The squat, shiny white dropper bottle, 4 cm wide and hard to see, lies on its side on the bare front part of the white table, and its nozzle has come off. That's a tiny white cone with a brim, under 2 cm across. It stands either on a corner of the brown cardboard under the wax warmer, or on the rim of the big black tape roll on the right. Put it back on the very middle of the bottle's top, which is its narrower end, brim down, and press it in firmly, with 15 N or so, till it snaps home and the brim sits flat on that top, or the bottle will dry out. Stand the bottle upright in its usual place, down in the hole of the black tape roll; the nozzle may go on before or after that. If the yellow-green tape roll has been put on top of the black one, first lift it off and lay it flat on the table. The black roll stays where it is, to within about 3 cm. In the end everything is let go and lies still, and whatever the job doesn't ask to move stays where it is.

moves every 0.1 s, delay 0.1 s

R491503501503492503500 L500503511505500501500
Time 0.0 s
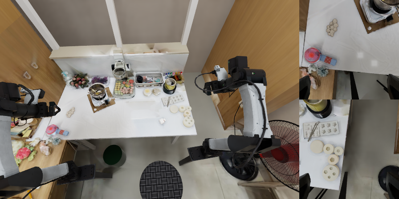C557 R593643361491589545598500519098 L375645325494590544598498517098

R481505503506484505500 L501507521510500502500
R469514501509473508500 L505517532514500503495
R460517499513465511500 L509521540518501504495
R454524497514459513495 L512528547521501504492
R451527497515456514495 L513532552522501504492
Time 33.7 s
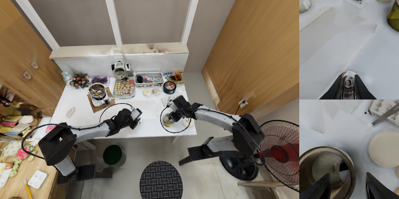C557 R544702349470590532574501567049 L486704344554565553570499429016

R502445466502493502518 L467577469483500517500
R501449467503493502521 L457592460478500522500
R501453472503494502512 L447606451473500527500
R500463480502496502513 L447604450472500528500
R500470485502497502507 L446600450472500528500
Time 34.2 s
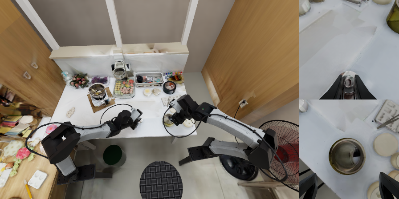C557 R544683339464587532567501574082 L487705345557561555570499428016

R499475491503498502507 L447598449471500529500
R497477494503498503500 L446598449471500529500
R496480498503499503500 L446599448471500529500
R496483500503500503500 L445600449470500530500
R496485501503500503500 L445599449471500530500
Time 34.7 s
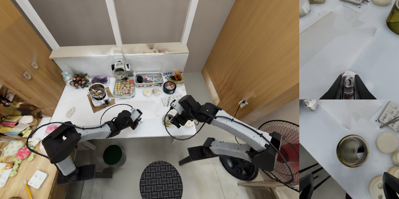C557 R544679335463587531565501576090 L487705345557560555570499428016

R496485502504500503500 L445599449470500530500
R496485503504500503500 L445600448470500530500
R496485503504499503500 L445600448470500530500
R496487503503500503500 L445599448470500530500
R498492502 L445600448470500530500
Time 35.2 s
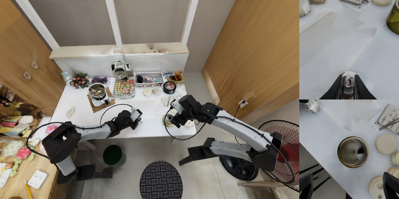C557 R543676335462586533565500576090 L487705345557560555570499428016

R499497501 L445600448470500530500
L445600448470500530500
L445600448470500530500
L439608443468500532500
L433616437465500535500
L434615437466500535500
L435613437466500534500
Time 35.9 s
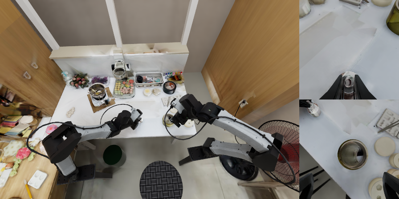C557 R543675335461585534565500576090 L487705345558560555570499428016

L435609438466500534500
L434609439466499534500
L435609438466500534500
L435609438466500534500
L434609438466500534500
L434609439466500534500
L435610438466500534500
L435610438466500534500
L435610437466500534500
L435609438466500534500
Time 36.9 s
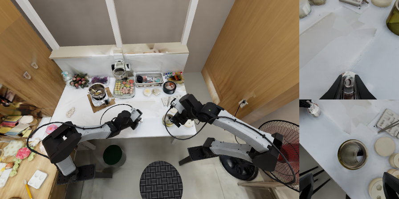C557 R543675335461585534565500576090 L487705345558559556570499428016

L457575458475500525500
L478541479484500516500
L487522488489500511500
L496497498495500504500
L495495496496500503500
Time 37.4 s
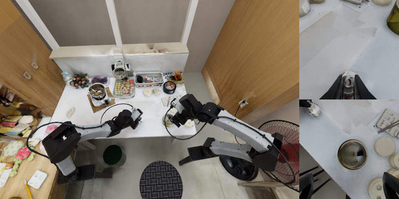C557 R543675335461586534565500576090 L488705345557562554570499428016

L494492496497500502500
L494489496497500502500
L496486497
L498486498
L499486499
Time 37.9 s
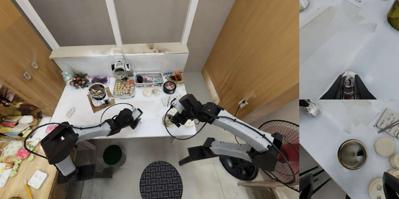C557 R543675335461586534565500576090 L487705344554567552570500428016

L499487500
L500486501502500497500
L500486501502500497500
L500486501502500497500
L501488501502500497500
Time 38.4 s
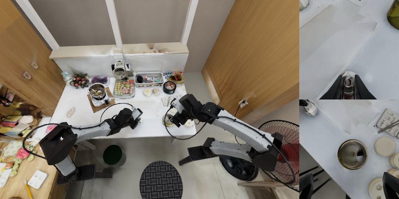C557 R543675335461586534565500576090 L486704344553567551570500428016

L500493501
L500500500
hold
hold
hold
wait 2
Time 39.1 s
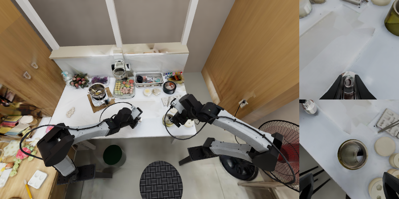C557 R543675335461586534565500576090 L487701344555565553570500428016

L500502499
L500502499
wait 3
L500506501
L501511502500500499500
L500516500
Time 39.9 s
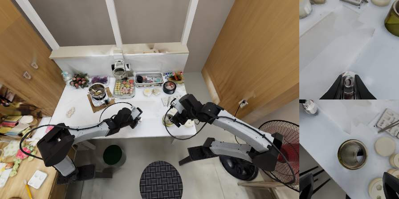C557 R543675335461586534565500576090 L487701344555564553570500428016

L500520499499500501500
L500519498
L501513500
L500509500
L500508500
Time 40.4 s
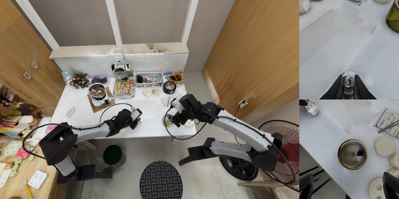C557 R543675335461586534565500576090 L486704344555564553570500428016

L500509500
L500510500
L499509500
L500506500
L499504499
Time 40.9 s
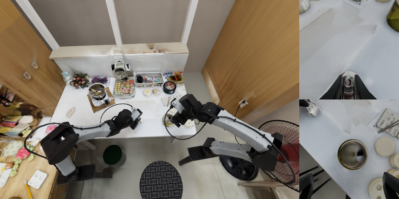C557 R543675335461586534565500576090 L487705344555564553570500428016

L499504499
L499504499
L499504499
L499504499
L499503499
L499503499
L499503499
L498503499
L499503499
L499503498
L499503498
L498503498
L498503499
L498503498
L498503498
L498503498
L498503499499500501521
L498503499499500501521
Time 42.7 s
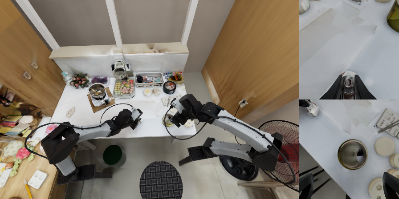C557 R543675335461586534565500576090 L487706344555564553570499428020

L500500500500500500513
L504490503503500497500
L505487504504500496500
L505487505504500496500
L505487505504500496500
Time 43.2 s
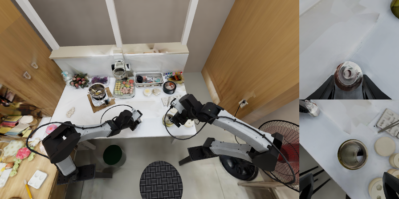C557 R543675335461586534565500576090 L485709343552569550570500428036

L504488504503500496500
L501480501501500498500
L497473497499500500500
R487504504501499500500 L493461494
R475508508501498501500 L491453494498499501500
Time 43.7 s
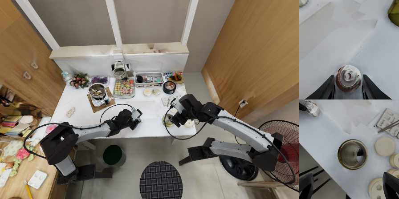C557 R543675335461586534565500576090 L485705343554567552570499428036

R453517511501495501495 L478459489496496503508
R439520514501493501495 L464470484494493505508
R427523516502492502492 L441483474489490509516
R422524517502492502492 L423492467486487512512
R423524516502492502492 L412497462483486515518
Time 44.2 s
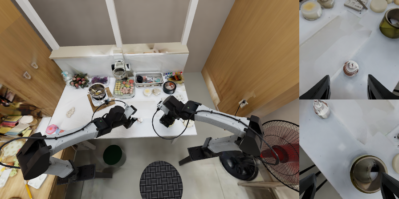C557 R527685337463589526558500581083 L479688339553566553572497431048

R425523514501491502492 L410497459483486515512
R435518512502492502492 L412498459482486515518
R443514510502493502492 L414500458482486515512
R456509507502494502492 L425502463483488514514
R465506506501494502492 L435502467485490512508
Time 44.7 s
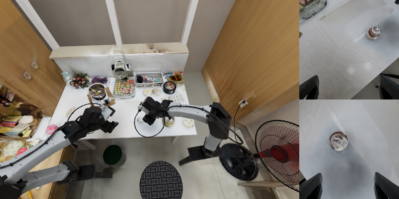C557 R498696342462590521549500587066 L446678327536578552585497447079

R476504504501495502492 L451502474488493510508
R482503503501496501492 L462498480491495507500
R488503500501497501492 L474495486494497505500
R492503499501497501495 L480493491496498504500
R496503498 L488495493497500503500
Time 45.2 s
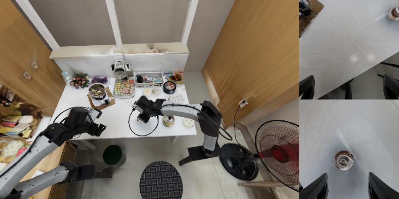C557 R491697344460589521547500588053 L430677322524584548591499458088

R496503499 L493497494497501502500
R497503499 L496498494498501502500
R497503499 L497497495498501502500
R497504499 L497497495
R498504499 L497497495
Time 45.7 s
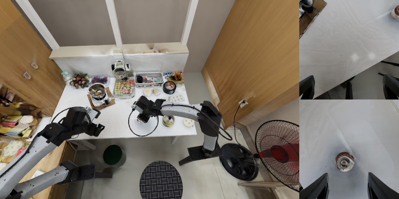C557 R490697344459589521546500589051 L428677321522585547591499459088

R499504498 L497498496
R500502499 L498498497
L498499499
hold
hold
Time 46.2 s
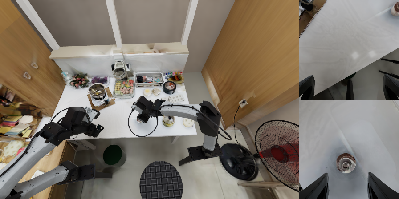C557 R489697344459589521545500590051 L427676320522586546591500458088

hold
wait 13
R495506501
R488512502
R485517503500499501495
R484516504501499503495
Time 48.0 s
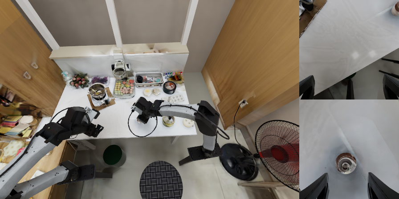C557 R489701344461590520544500590050 L427676320521586546591500458088

R485508504502499505494
R488506502502499505500
R493508500501499502500
R497510499
R497506499
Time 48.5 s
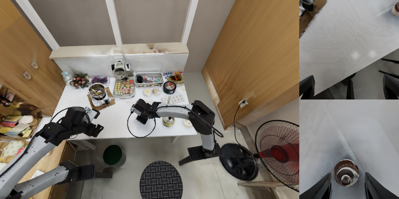C557 R487707345460590520544500590043 L427676320521586546591500458088

R497502498
R495499499
R496498499
R496499499501500501495
R496499499501500501495
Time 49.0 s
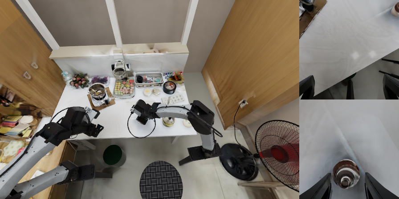C557 R487708344460590520544500590042 L427676320521586546591500458088

R497499499501500501492
R498499500500500501492
R500500501500500500492
R501501501500500500492
R501501501500500500492
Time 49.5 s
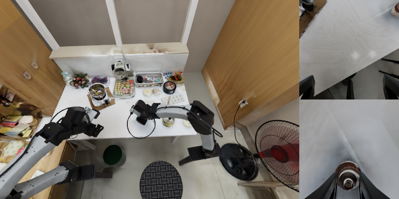C557 R486708344459589520543500590028 L427676320521586546591500458088

R501500501500501500492
R501501501500501499492
R501500501500500499495
R501501501500500499495
R503493499499500499506
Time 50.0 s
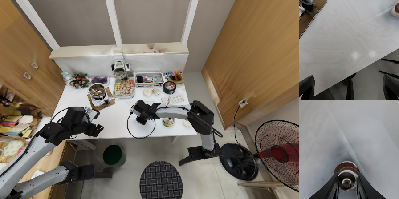C557 R485708344459589520543500590025 L427676320521586546591500458088

R505486498499500498500
R505478498
R503470499
R499466501
R495464503502500504500
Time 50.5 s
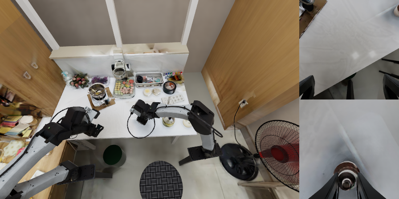C557 R487706343462591518543500590025 L427676320521586546591500458088

R496469503502500504500
R498474502502500504500
R497474502502500504500
R495473503503500505500
R494473503503500505500
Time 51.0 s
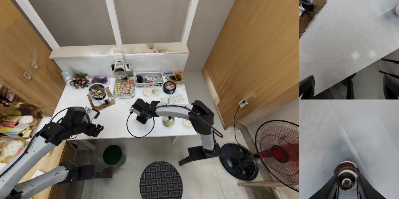C557 R487705343464591518543500590025 L427676320521586546591500458088

R494473503503500506500
R495475503502500506500
R497482502502500504500
R498492501
hold
